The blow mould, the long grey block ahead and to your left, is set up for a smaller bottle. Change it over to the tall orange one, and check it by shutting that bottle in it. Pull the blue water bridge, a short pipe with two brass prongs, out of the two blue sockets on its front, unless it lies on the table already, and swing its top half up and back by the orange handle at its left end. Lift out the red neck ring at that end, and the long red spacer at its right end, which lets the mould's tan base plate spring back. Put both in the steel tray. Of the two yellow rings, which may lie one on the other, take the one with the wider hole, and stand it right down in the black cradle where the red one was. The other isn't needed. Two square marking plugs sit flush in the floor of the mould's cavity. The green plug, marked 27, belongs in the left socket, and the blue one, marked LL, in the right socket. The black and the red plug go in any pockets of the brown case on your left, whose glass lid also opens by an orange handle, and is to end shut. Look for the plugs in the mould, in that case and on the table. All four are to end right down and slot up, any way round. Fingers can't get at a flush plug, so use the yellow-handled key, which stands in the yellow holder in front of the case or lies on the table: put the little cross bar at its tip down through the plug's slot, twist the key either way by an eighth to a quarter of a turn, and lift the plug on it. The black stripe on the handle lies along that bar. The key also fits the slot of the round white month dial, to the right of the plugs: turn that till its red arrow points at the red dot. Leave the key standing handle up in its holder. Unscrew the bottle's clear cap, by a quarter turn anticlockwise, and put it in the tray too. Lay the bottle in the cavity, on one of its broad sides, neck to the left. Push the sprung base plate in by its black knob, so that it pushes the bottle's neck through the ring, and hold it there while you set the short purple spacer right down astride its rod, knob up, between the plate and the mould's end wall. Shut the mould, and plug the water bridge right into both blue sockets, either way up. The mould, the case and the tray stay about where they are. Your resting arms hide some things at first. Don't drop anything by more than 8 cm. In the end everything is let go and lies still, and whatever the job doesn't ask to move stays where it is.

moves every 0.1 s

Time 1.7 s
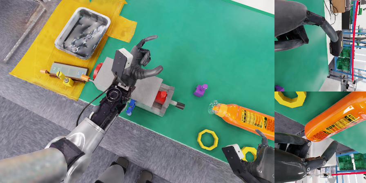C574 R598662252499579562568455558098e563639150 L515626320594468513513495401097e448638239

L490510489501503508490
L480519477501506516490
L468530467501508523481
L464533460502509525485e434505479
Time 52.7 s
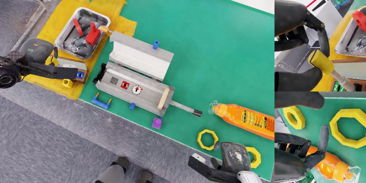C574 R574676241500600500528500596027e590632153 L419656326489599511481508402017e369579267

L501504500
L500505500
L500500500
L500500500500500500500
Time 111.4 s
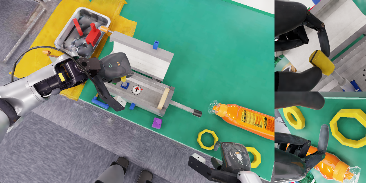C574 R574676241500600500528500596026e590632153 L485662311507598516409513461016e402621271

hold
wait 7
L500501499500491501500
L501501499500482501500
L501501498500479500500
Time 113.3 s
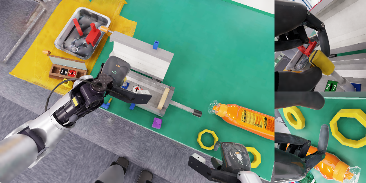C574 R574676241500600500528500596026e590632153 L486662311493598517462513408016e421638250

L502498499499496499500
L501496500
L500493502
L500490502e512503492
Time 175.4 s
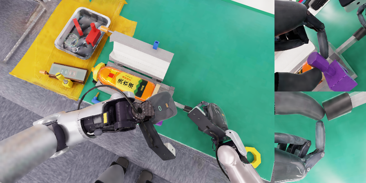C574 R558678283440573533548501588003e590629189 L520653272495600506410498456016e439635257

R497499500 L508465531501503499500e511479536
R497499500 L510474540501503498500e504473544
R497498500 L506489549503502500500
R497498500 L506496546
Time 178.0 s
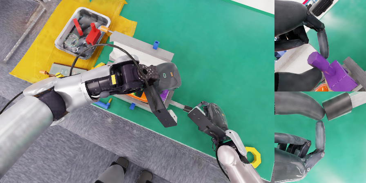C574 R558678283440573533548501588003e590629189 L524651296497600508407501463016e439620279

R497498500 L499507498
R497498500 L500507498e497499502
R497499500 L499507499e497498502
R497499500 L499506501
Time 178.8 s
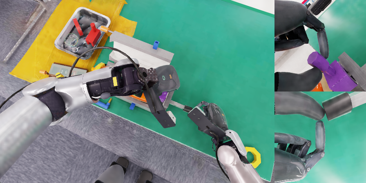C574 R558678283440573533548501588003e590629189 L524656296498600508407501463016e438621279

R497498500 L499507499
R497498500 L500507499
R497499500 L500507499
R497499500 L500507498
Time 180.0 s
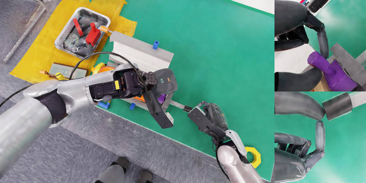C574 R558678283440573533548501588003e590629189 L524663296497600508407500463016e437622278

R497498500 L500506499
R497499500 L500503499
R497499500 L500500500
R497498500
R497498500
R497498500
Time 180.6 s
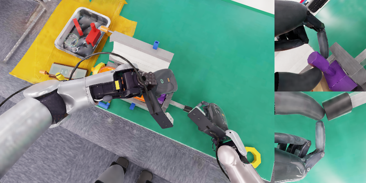C574 R558678283440573533548501588003e590629189 L524663296498600508407501463016e437622277

R499498499 L500500500500500500527
R501498498 L500500500500500500527
R505499497 L500500499500500500513
R507500496
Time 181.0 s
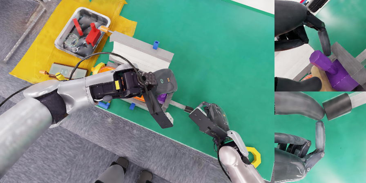C574 R559678282440573533548500588003e592629187 L524663296497600508407500463035e437622278

R514492492500500500506 L500482500
R521485487500500500506 L499464500500499499500
R528479480500501499524 L488459516503490494500
R528475474499500499524 L474467528505481491500
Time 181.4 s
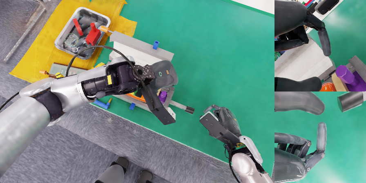C574 R566670277439572532547500588018e599626180 L521650300501599511412506453035e434622278

R527472472499500499535 L462483535505477491506
R528472472500501499526 L460491536505476490506
R525474473500500499532 L458495537503480492505
R524477474499500499523 L458495537502485494500
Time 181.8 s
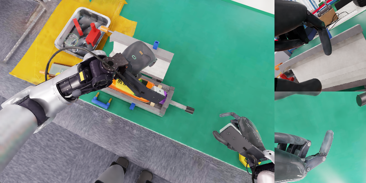C574 R576658266439572532547500588060e609621169 L505645316509598519432520430039e421625273

R515487485499501499511e509492482 L457493540503487496500
R507498494e500500492 L458493540503489496500
R500501498 L458492540502490496500
L457493540502489497500
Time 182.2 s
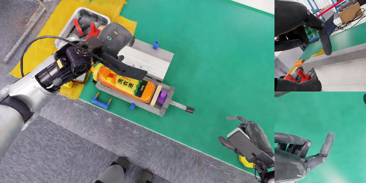C574 R579656263440573532548501588064e611619165 L488641333512596525446528421040e411623274

L458493541502490496500e483494500
L459495540502491496500
L458497540502491497500
L459498540501492498500
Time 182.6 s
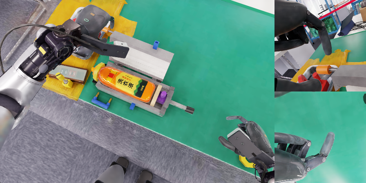C574 R579656264440573532548501588064e611619165 L471639349513595530458532415040e405620274

L473508532501494498500
L487517524501496498500
L497515510
L501504502
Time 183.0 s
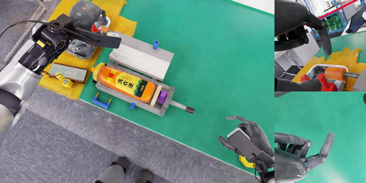C574 R579656264440573532548501588065e611619165 L465644357513594531463534413040e405619276

hold
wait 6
L501508502
L502517505
L503520505
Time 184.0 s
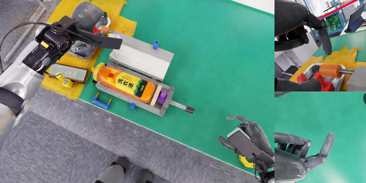C574 R579656264440573532548501588065e611619165 L466648359514594531463534414040e407619276

L503519505
L502511503500500501478
L501504501500500501478
L500500501500500500483
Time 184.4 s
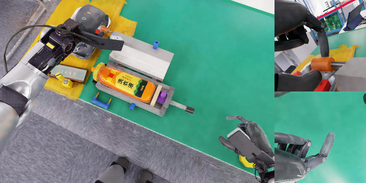C574 R579656264440573532548501588065e611619165 L467652360513594531462534414020e409620276

L499500500500500500493
L499500500
L499500500
L498498498
L497496495499500500500
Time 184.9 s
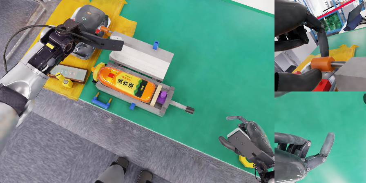C574 R579656264440573532548501588065e611619165 L466651359513594531462534414017e408620276

L494493489497500501500
L492490484496500502500
L489488477495500502500
L486488471494500503500
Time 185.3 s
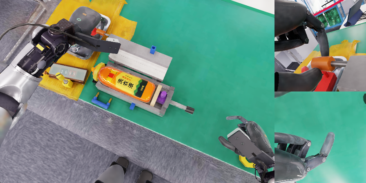C574 R579656264440573532548501588065e611619165 L463647352510596524462527411017e402620273

L484491466494501503500
L483495463494501503500
L482501461493501504500
L481506461492500504500
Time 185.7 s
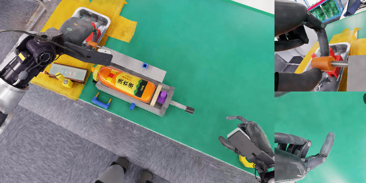C574 R579656264440573532548501588065e611619165 L456645337506599515461516409017e394620266

L482513462493500503500
L482518463495500502500
L484523466497500502500
L485526469498500502500
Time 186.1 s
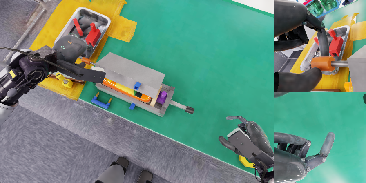C574 R579656264440573532548501588065e611619165 L451651324504599510460511409017e387621257

L488527475
L489527480498501501500
L492524486
L494522489498500501500
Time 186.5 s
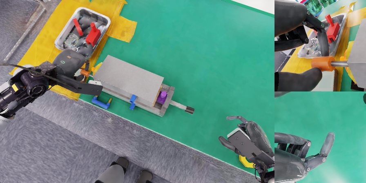C574 R579656264440573532548501588065e611619165 L447662316503600507460508409016e383621249

L496516493
L497512495
L497508497
L498506498
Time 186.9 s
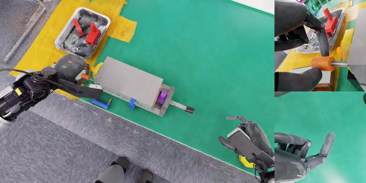C574 R579656264440573532548501588065e611619165 L447667314503600507460508409016e383621247

L498504499
L498502500
hold
hold
hold
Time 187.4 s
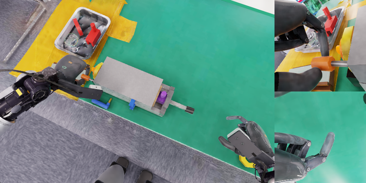C574 R579656264440573532548501588065e611619165 L447667314503600507460507409016e383621247

L499500500500500501531
L499499500500500501531
L499499500500500501517
hold
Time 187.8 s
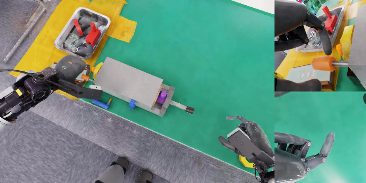C574 R579656264440573532548501588065e611619165 L446667314502600506460507409040e383621247

L499483500
L499468499
L502474493502500502494
L505488485503500505494
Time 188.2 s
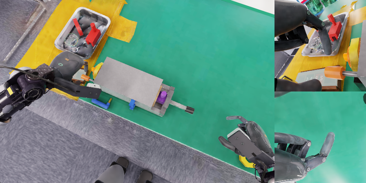C574 R579656264440573532548501588065e611619165 L447658312500600508460507409040e382621246

L514505468506500510494
L521517455508501513500e520524470
L525529449507502513500e526528464
L524534452507500513500
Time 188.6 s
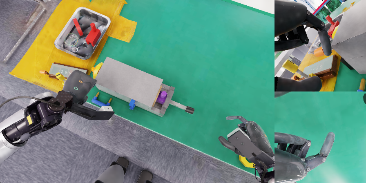C574 R579656264440573532548501588065e611619165 L454666296480596521458511410035e388628237

L520533459505501512500
L516531468504501510500
L508517483502500505500e516509479
L504506492e507504489
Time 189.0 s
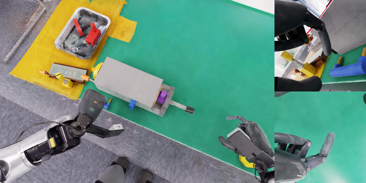C574 R579656264440573532548501588065e611619165 L459676286469592526456510411035e396633229

hold
hold
hold
L503509508498499502500
L507518516496498503500
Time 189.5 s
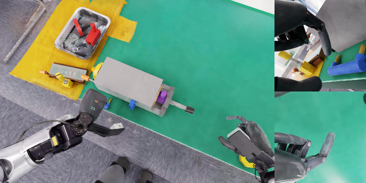C574 R579656264440573532548501588065e611619165 L460679287467591523457507410035e398634229

L507518516
L504516510e513506498
L501517504e510504493
L500519499
